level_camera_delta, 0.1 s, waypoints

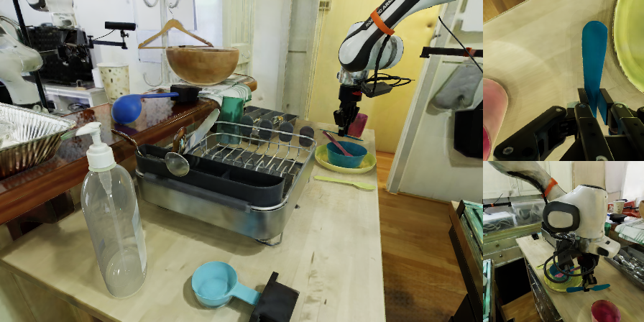R 368 326 892, 2 100 -3, -75 -1 -66, 14. Camera 378, 1 45 89, 100 -2 0

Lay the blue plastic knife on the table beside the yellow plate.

R525503488503455502486
